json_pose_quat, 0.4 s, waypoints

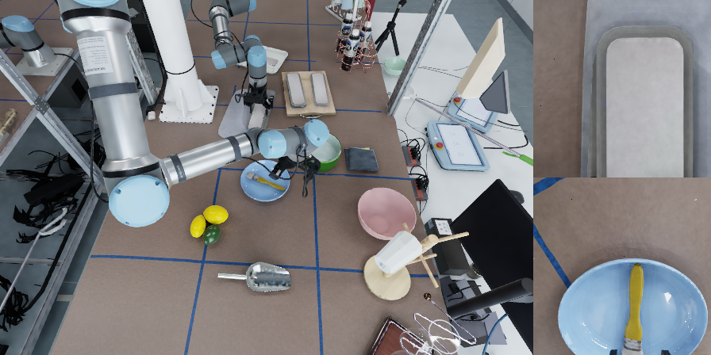R 430 -482 116, -38 18 -91, -43 -90 0, 40. L 340 -58 15, -1 0 -100, -99 14 1, 75. Camera 431 -1119 1007, -3 56 -83, 100 5 0
{"right": {"position": [0.430, -0.482, 0.116], "rotation": [0.049, -0.953, 0.213, 0.209], "gripper": 0.040}, "left": {"position": [0.340, -0.058, 0.015], "rotation": [0.004, 0.656, -0.754, -0.001], "gripper": 0.075}}

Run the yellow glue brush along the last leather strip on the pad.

{"right": {"position": [0.441, -0.490, 0.050], "rotation": [0.046, -0.956, 0.202, 0.210]}, "left": {"position": [0.367, -0.038, 0.079], "rotation": [0.001, 0.665, -0.747, 0.001], "gripper": 0.073}}
